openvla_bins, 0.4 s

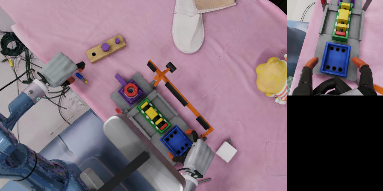R 114 155 1288, -40 -17 90, 61 -78 12, 79, tips 29 84 132, 23 152 140, 4 69 73, -14 77 67, -33 79 67. L -230 -70 1368, 31 8 95, 64 -75 -14, 29, tips -18 94 118, -2 120 149, 7 71 81, 25 77 72, 45 80 77. Camera 1374, 0 -15 -99

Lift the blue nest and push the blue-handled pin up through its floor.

128 128 128 128 128 128 188 128 128 128 128 128 128 128 128 128 128 128 128 128 128 128 129 129 134 128 128 128 70 128 128 128 128 128 128 128 128 128 128 128 128 128 128 128
